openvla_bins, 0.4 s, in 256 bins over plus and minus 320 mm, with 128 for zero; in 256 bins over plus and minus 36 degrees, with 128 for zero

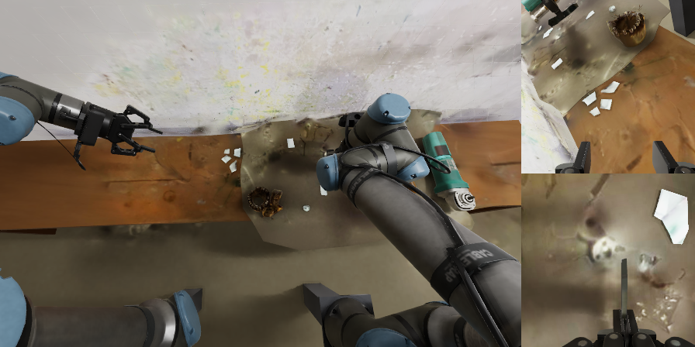R 276 -35 738, -1 33 94, 100 5 -1, 5. L -313 -97 617, 73 26 64, -44 89 14, 55. Camera 736, 1 -33 -95

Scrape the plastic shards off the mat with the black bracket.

170 166 121 128 126 123 0 128 128 128 128 128 128 164
